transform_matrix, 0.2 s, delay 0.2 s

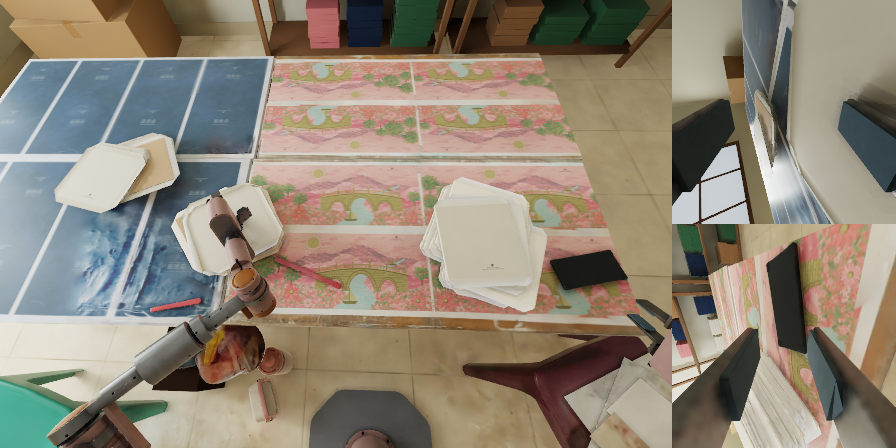R 442 -521 105, 79 -3 -61, -61 1 -79, 32. L 685 415 101, 78 46 -43, -36 -23 -90, 70. Camera 318 93 757, 44 4 -90, 3 -100 -3
right matrix: -0.031 -0.612 0.790 0.442 -0.999 0.008 -0.033 -0.521 0.014 -0.791 -0.612 0.105; gripper: 0.032
left matrix: 0.515 -0.365 0.776 0.685 -0.857 -0.226 0.463 0.415 0.006 -0.903 -0.429 0.101; gripper: 0.070

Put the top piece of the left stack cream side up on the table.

right matrix: -0.030 -0.612 0.791 0.442 -0.999 0.008 -0.032 -0.521 0.013 -0.791 -0.612 0.105; gripper: 0.033
left matrix: 0.509 -0.373 0.775 0.671 -0.861 -0.225 0.457 0.406 0.004 -0.900 -0.436 0.100
